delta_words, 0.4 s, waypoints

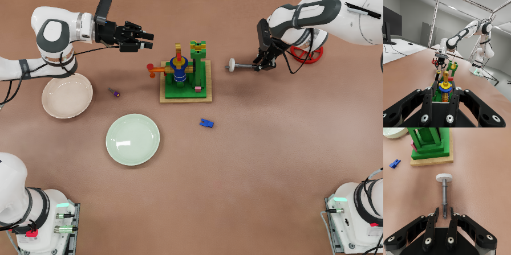R 247 1019 618, -41 90 -11, -3 11 99, 37. L -154 814 589, 97 25 -7, 1 -32 -95, 45. Camera 1039, -2 94 33, 100 2 0

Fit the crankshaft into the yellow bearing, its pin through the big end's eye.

R left 3 away 1 tipleft 1 close 1 L open 1
